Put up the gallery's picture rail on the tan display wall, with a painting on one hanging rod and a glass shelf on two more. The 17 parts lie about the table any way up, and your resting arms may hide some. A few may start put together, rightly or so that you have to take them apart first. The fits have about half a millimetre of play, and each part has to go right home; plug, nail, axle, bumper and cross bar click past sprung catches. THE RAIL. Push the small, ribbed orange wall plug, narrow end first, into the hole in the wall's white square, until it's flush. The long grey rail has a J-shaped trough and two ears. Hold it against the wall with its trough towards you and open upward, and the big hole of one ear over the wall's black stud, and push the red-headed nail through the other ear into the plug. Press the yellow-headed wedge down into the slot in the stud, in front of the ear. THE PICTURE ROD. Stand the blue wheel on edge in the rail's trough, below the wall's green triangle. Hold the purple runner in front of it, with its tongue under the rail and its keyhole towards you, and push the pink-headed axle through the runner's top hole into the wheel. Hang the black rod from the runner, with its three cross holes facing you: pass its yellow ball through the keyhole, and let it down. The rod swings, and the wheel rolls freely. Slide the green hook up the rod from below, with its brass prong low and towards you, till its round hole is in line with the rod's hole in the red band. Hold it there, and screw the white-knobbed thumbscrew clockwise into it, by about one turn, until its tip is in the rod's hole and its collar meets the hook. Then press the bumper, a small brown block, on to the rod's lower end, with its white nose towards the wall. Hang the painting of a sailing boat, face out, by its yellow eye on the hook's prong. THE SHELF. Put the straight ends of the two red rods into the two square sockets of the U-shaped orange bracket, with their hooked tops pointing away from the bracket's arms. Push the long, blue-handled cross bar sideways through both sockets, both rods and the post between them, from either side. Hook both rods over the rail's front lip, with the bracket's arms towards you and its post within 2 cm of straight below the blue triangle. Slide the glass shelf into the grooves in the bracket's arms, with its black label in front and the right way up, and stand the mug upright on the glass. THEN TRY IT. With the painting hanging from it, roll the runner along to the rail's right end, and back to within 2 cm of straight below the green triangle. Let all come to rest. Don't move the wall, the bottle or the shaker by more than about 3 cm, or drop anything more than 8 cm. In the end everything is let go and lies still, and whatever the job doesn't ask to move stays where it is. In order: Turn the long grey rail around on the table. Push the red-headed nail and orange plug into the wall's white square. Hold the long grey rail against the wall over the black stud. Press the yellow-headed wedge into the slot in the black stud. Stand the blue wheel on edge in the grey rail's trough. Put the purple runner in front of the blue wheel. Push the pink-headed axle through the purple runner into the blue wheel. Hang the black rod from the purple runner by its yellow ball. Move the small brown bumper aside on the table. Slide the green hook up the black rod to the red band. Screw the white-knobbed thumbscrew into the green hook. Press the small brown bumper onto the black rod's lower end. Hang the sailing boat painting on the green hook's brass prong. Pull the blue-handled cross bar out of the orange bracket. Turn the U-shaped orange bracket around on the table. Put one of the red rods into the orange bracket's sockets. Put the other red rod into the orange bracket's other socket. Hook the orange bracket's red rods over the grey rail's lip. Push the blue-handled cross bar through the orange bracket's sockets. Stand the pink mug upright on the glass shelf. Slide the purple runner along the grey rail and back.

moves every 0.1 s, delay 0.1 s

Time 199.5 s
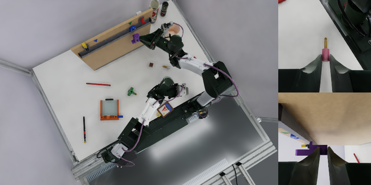C583 R504681350416499555499600500014 L571724277592540501501500400014

L500503500
L500503500
L500503500
L500503500
L500503500
L500503499
L500503499
L500503499
L499500502498496501490
L498498505497492502490
L496495509495486503490
L494492513495481504490
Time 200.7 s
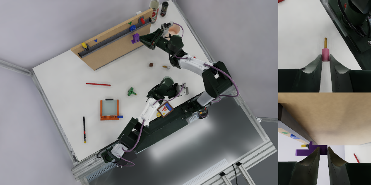C583 R504681350416499555499600500014 L571724278591541502504496400014

L492487516495476504490
L491482517495473503490
L489480518495470502490
L488481519495469501490
L487482520495468500490
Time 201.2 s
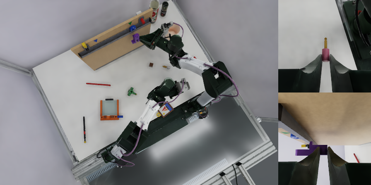C583 R504681350416499555499600500014 L569719282586545522531489405014

L486482520495468499490
L485480520495468497490
L483478520496468496490
L482476519497468494490
L482474519498467493490
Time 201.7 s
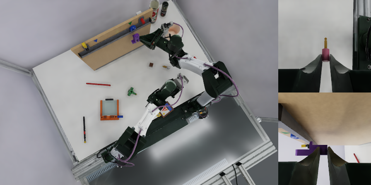C583 R504681350416499555499600500014 L565713287576547545559480422014

L482473518498468492490
L481473518499468491490
L478472520499468490490
L474473522500467489490
L471471526500468488490
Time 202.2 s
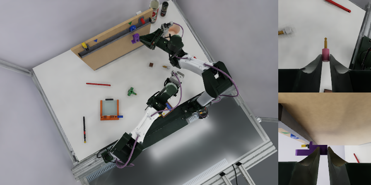C583 R504681350416499555499600500014 L561705292562543565578470445014

L469471528501468487490
L466470532502469486490
L462468536503468486490
L457464540504468485490
L454459542505467484490
